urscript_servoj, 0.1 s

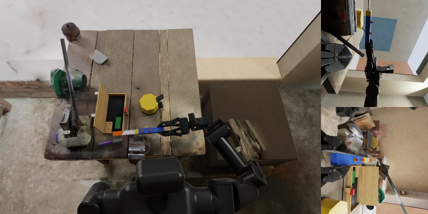R joints -16 -44 28 -111 -34 10 62, 359 -10 190, -7 98 -19, 100 7 0, 28. L joints 53 18 -21 -112 -3 -46 -6, 197 26 142, 83 -54 14, -56 -82 10, 0. Camera 17 -13 1265, 41 0 -91, -1 -100 0
servoj([-0.2726, -0.7643, 0.4817, -1.9300, -0.5979, 0.1729, 1.0806]) # right
rq_move(186) # right
servoj([0.9313, 0.3160, -0.3603, -1.9512, -0.0522, -0.8046, -0.1111]) # left
rq_move(255) # left

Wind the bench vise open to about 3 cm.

rq_move(255) # right
servoj([1.0467, 0.4357, -0.2798, -2.1614, -0.0464, -0.6729, -0.0923]) # left
